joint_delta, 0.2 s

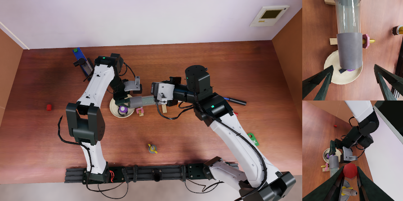R joints 25 75 70 -27 -33 -55, 309 -3 317, 42 79 -44, 83 -14 53, 23. L joints -12 121 104 -85 18 74, 343 127 120, -25 -27 -93, -96 -8 28, 83. Camera 37 15 903, 35 0 -94, -4 -100 -1

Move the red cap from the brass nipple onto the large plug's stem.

R432567605401417653488 L507510523491490505501
